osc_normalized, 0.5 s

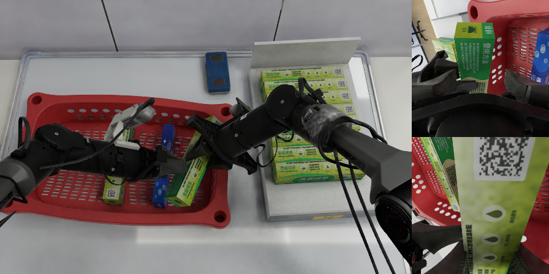R 307 7 141, -8 68 -73, -36 -70 -62, 26. L 283 59 156, 6 -78 -62, 17 62 -76, 65. Camera 7 0 868, 43 -1 -90, -3 -100 0

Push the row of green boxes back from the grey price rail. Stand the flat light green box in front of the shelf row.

[-0.161, -0.363, 0.120, -0.194, 0.172, -0.391, 0.80, 0.053, 0.254, -0.104, 0.471, -0.179, 0.148, -0.31]
